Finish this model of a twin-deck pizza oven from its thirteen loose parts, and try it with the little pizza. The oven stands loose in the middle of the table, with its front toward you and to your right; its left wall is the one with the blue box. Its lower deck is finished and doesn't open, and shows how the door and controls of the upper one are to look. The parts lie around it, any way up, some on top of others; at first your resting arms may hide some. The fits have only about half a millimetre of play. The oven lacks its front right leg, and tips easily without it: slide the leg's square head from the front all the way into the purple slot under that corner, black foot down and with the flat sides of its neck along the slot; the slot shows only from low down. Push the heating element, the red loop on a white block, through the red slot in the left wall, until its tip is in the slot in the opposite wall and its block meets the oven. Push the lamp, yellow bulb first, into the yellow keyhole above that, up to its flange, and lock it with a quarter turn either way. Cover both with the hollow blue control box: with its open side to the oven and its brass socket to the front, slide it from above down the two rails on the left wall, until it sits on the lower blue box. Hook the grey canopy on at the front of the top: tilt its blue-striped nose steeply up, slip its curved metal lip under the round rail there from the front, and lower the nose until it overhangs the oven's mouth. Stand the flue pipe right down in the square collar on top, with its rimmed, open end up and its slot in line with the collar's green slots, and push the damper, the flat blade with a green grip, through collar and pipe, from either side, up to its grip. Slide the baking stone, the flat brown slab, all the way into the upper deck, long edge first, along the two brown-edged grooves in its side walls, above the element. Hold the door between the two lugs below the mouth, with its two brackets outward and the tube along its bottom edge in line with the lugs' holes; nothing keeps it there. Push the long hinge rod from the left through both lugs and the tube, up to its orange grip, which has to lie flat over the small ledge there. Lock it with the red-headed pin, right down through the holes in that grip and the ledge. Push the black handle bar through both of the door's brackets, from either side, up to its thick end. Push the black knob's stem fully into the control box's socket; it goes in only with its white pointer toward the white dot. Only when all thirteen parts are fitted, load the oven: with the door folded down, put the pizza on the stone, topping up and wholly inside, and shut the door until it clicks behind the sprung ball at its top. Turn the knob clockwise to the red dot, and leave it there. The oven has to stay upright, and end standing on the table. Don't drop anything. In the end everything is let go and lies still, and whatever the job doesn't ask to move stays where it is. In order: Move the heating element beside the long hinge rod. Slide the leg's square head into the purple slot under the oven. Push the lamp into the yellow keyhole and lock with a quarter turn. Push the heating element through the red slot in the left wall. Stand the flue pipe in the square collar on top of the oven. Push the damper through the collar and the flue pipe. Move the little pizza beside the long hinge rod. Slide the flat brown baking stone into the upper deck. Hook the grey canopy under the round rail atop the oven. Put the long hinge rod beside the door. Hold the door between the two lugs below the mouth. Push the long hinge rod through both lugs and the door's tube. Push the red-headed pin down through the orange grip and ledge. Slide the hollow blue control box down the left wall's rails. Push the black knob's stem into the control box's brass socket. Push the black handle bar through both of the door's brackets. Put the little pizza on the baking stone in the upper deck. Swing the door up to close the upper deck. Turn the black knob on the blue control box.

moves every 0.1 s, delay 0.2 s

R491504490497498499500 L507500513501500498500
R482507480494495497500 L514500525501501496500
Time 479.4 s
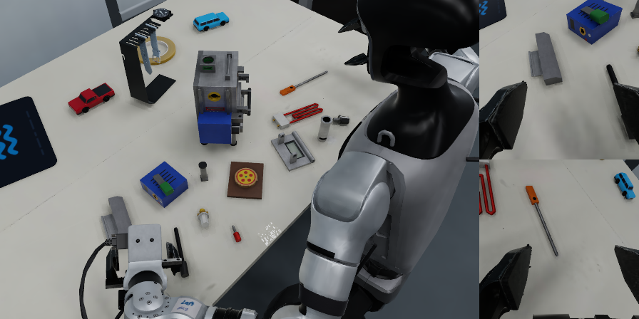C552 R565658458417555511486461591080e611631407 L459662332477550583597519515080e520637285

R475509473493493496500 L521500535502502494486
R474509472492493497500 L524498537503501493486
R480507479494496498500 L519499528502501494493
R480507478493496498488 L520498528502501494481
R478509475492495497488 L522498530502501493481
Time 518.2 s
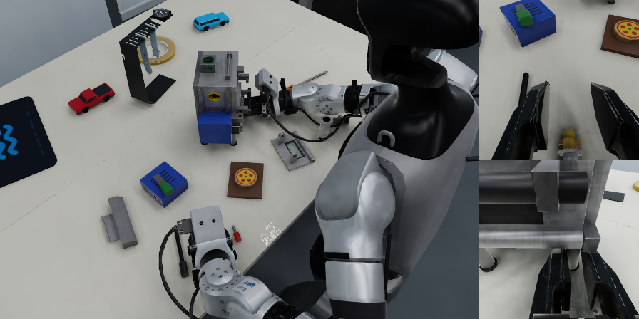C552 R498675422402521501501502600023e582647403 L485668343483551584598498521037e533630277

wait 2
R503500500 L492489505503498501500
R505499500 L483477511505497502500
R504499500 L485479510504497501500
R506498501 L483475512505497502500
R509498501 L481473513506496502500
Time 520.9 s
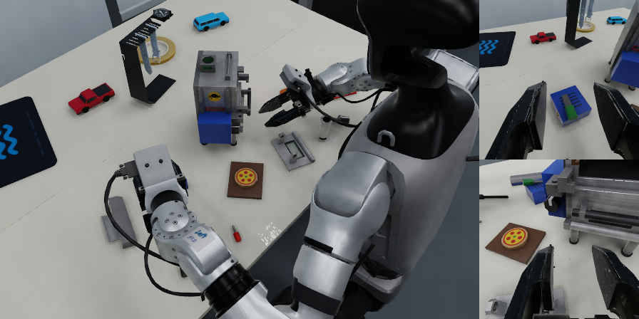C552 R515663399413536467467508594039e600636410 L463637357467528590594498535043e516631283

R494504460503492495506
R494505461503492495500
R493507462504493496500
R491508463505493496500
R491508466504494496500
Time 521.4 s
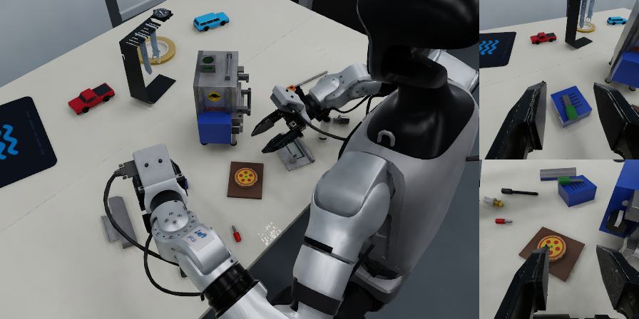C552 R511663382420541457455506589045e593638410 L463637357467528590594498535043e516631283

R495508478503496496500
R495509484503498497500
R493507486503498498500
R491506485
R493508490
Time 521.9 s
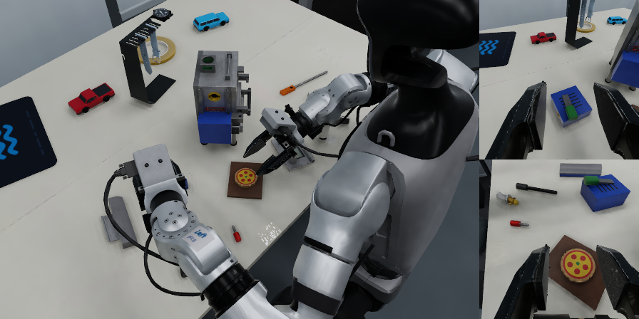C552 R508664370424544453449504586045e585642409 L463638357467528590594498535043e516631283

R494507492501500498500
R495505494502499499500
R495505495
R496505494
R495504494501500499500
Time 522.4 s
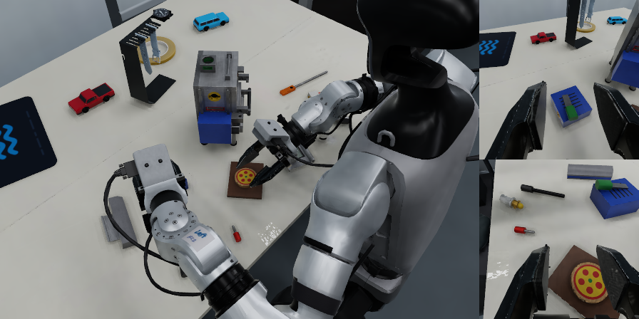C552 R505666366425546452447502585045e580644407 L463638357467529590594498535043e516631283

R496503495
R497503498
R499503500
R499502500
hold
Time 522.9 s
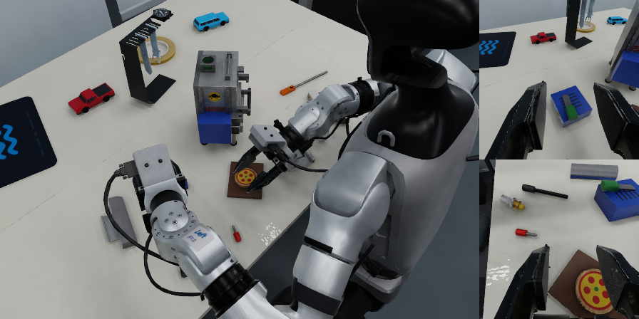C552 R504667364426547453447502585045e578644406 L463638357467529590594498535043e516631283

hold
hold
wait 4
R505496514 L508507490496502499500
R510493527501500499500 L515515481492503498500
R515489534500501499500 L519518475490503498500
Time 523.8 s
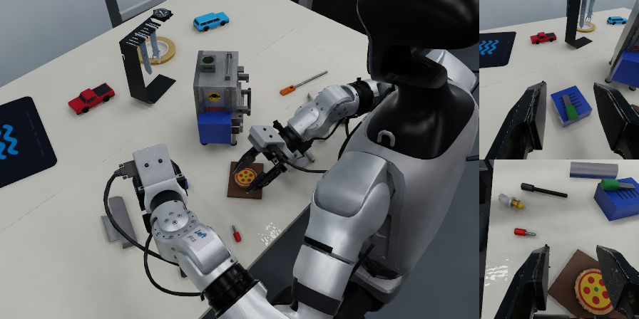C552 R504668365426548453448502585045e579643407 L464639356467530590594497535043e517630282

R516486531499500499500 L519515476492503498500
R513488523 L514511482494502499500
R513490524498501500500 L515512481493503499500
R515491528498501500500 L517515478492503499500
R516491533500502499500 L519517475491503498500
